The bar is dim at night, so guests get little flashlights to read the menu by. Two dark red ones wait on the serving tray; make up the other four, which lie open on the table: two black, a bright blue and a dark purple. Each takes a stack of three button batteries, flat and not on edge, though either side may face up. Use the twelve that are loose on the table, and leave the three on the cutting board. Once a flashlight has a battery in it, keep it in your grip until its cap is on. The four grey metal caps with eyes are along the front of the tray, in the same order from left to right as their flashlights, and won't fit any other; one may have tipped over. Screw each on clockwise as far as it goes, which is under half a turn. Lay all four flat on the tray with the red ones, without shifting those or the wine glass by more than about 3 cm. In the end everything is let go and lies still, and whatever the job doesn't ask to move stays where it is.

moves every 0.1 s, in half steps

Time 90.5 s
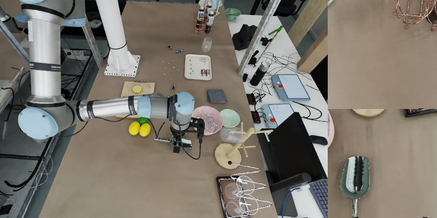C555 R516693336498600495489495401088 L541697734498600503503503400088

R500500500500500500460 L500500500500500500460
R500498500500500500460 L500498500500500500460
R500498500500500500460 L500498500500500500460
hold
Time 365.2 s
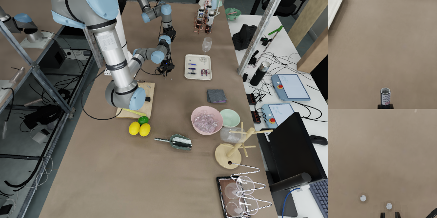C555 R503743502499600499404499473018 L509733585506600493406504467012

hold
L502500498
L503504490496500498490
L506506474492502495490
L511512455483504491490
L512516435477506487490
L511518417471508486490
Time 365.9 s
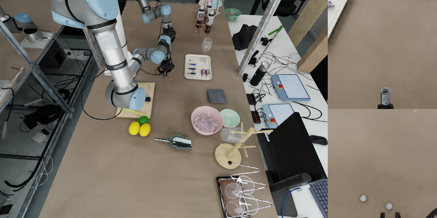C555 R503743502499600499404499473018 L511734580509599487405505468012

L511518401465510484490
L509514389459510483490
L506510381453510481490
L500504378447510480490
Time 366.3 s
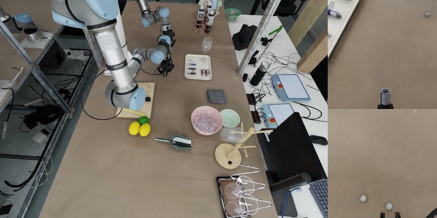C555 R503743502499600499404499473018 L512736568515594470404507472012

L494496376443510480490
L488488379439508480490
L482478385437508482490
L477470395437506484490
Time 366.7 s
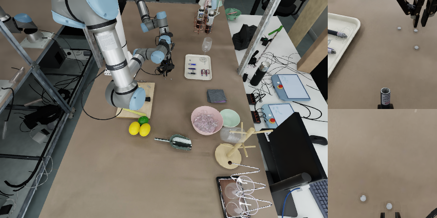C555 R503743502499600499404499473018 L511735553521582447404508474012

L472462406435506486490
L469456420435504488490
L465452432437504490490
L464450446439502492490
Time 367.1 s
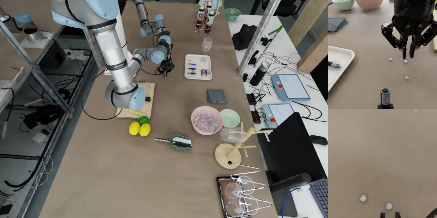C555 R503743502499600499404499473018 L508730544524566429404507474012

L463450460443500494490
L464452472448500495490
L467456482454500497490
L471460490460500499490
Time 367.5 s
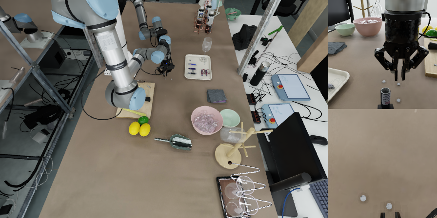C555 R503743502499600499404499473018 L504723539525546415404503474012

L478468493468500500490
L484478497476500500490
L490486499484500501490
L494494498492500501490
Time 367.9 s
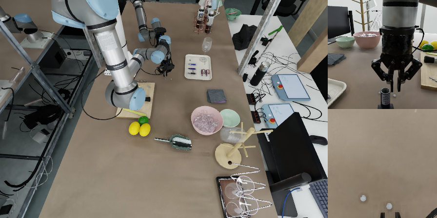C555 R503743502499600499404499473018 L502720539525536410404500474012

L496498498
L496500498
L498502498
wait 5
R500512500
R500524498
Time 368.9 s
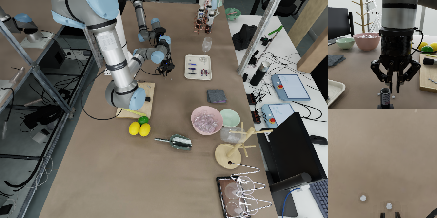C555 R503744503499600499404499473018 L501720539525535410404500474012

R500524498
R500530498
R500532498
R500530498
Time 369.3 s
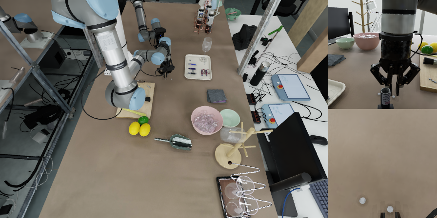C555 R503747502499600499404499473018 L501720539525535410404500474012

R498528498
R498522498
R498518500
R498514498
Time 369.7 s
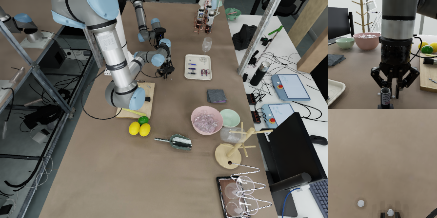C555 R503749502499600499404499473018 L501720539525535410404500474012

R498510498
R498508500
R498506500
R498504500
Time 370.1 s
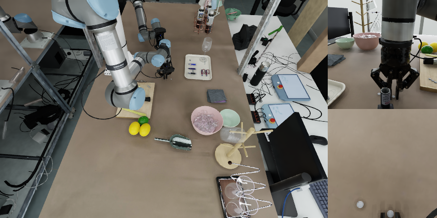C555 R503750502499600499404499473018 L501720539525535410404500474012

hold
R500502500500500500483
R500500498500500500483
R500500500500500500483
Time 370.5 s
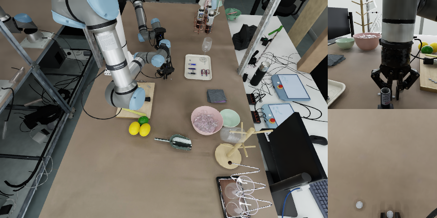C555 R503751502499600499404499473013 L501720539525535410404500474012

hold
R500500500500500500493
R500500498500500500493
R500488500500500500493
R500476500
R501444510
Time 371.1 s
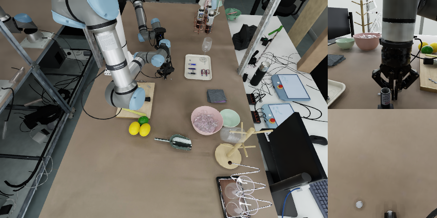C555 R503750502499600499404499473007 L501720539525535410404500474012

R501414518
R501384540
R500360560
R497350582
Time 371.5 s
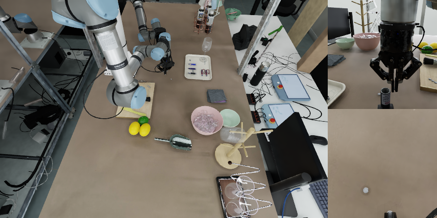C555 R503740505499600499404499473007 L501720539525535410404500474012

R497346600
R497382582
R496386594
R495386605
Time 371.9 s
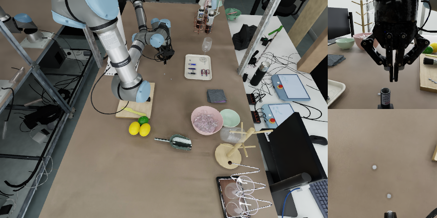C555 R502722517499600499404499473007 L501720539525535410404500474012

R494384623
R493380637
R493408609
R494422597
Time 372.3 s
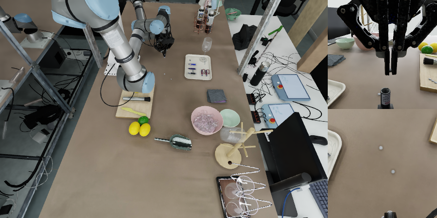C555 R501709532499600499404499473007 L501720539525535410404500474012

R496434584
R496452562
R497468542
R498482524
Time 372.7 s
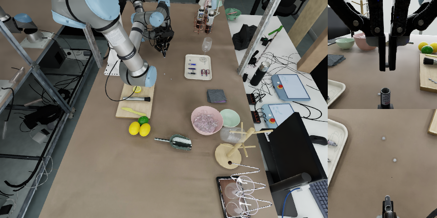C555 R501703540499600499404499473007 L501720539525535410404500474012

R499490512
R500494506
R500496504
hold
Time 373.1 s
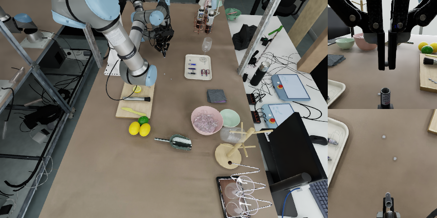C555 R501702541499600499404499473007 L501720539525535410404500474012

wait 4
R500520500
R500552500
R500570500
R500562498
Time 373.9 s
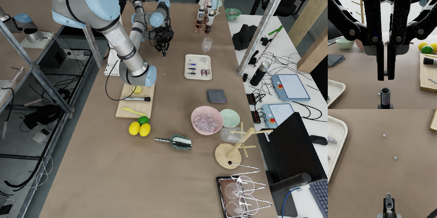C555 R501706541499600499404499473007 L501720539525535410404500474012

R500546498
R500528498
R500516498
R500508498
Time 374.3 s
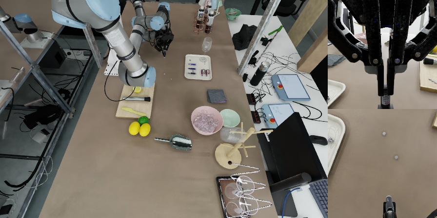C555 R501710541499600499404499473007 L501720539525535410404500474012

R500504498
hold
hold
hold
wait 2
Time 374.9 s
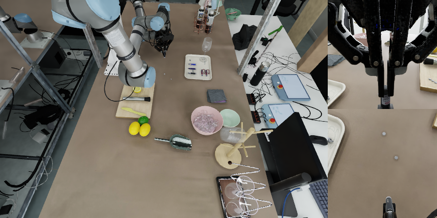C555 R501711541499600499404499473007 L501720539525535410404500474012

R500500500500500500514
R500500500500500500511
R500500500500500500511
R500500500500500500511
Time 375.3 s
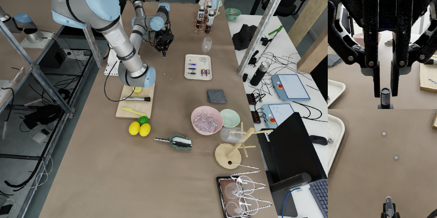C555 R501711541499600499404499473018 L501720539525535410404500474012

R500482500
R500464500
R501448478
R501436458
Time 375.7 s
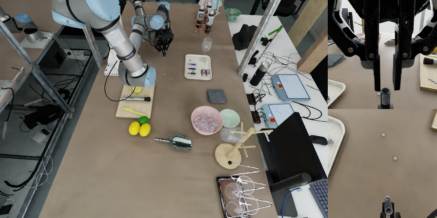C555 R501709540499600499404499473018 L501720539525535410404500474012

R502432436
R501432420
R502448434
R501464454
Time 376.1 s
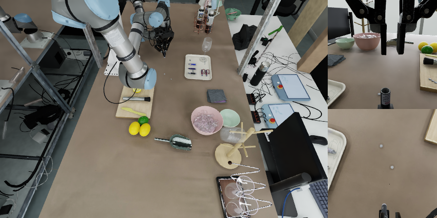C555 R501700532499600499404499473018 L501720539525535410404500474012

R502478472
R501488486
R502494494
hold
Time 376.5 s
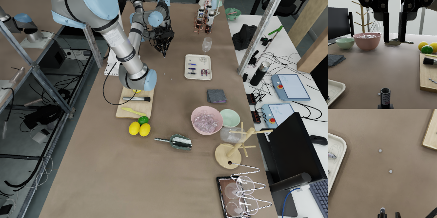C555 R501698529499600499404499473018 L501720539525535410404500474012

hold
R500504504
R500504506
R500504506
R500502506
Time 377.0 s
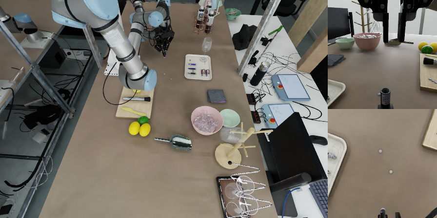C555 R501698529499600499404499473018 L501720539525535410404500474012

R498500504
hold
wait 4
R502520494
R505576482
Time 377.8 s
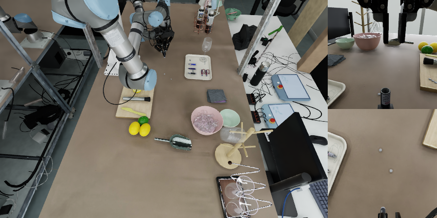C555 R501699530499600499404499473018 L501720539525535410404500474012

R507648459
R506710433
R500736416
R497688426
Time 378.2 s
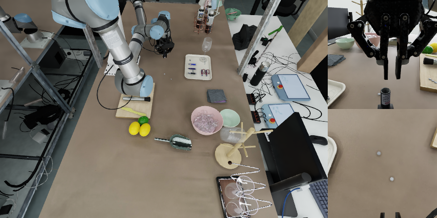C555 R502716525499600500404499473018 L501720539525535410404500474012

R494652434
R495596454
R496560470
R499534482
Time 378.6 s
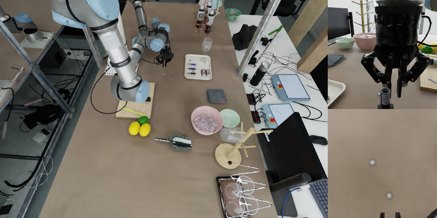C555 R501733518499600500404499473018 L501720539525535410404500474012

R499518490
R500510494
R500506496
R500506496
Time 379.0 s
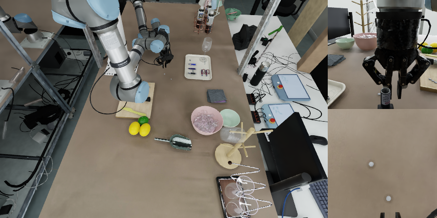C555 R501735517499600499404499473018 L501720539525535410404500474012

R500504498
hold
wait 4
R500510500
R500522500
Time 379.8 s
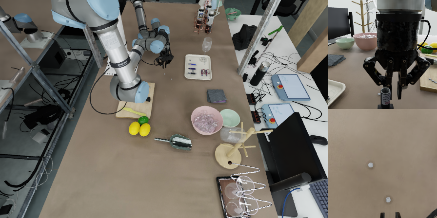C555 R501735517499600499404499473018 L501720539525535410404500474012

R500522500
R502530498
R502536498
R502542498
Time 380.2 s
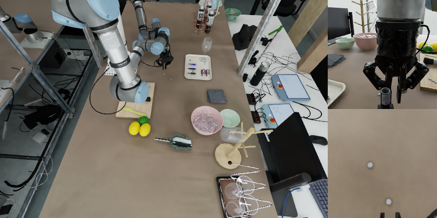C555 R501739517499600499404499473018 L501720539525535410404500474012

R500546498
R500536498
R500538498
R500538500
